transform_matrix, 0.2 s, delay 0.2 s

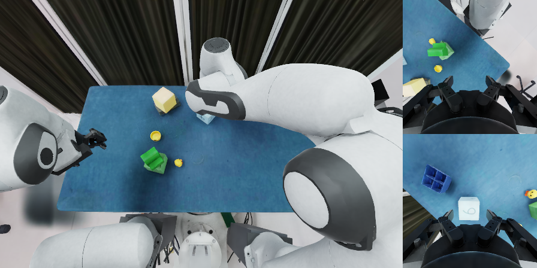R 536 34 117, 0 2 -100, -85 53 1, 85. L 240 389 246, 0 0 -100, -70 72 0, 85. Camera 114 21 851, 37 4 -93, 12 -99 0
right matrix: -0.529 -0.849 0.000 0.536 -0.849 0.529 0.018 0.034 -0.015 0.009 -1.000 0.117; gripper: 0.085
left matrix: -0.719 -0.695 -0.003 0.240 -0.695 0.719 -0.005 0.389 0.006 -0.001 -1.000 0.246; gripper: 0.085

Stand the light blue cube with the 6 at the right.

right matrix: -0.539 -0.842 0.002 0.546 -0.842 0.539 0.000 0.041 -0.001 -0.002 -1.000 0.105
left matrix: -0.711 -0.703 -0.004 0.240 -0.703 0.711 -0.002 0.389 0.005 0.001 -1.000 0.246
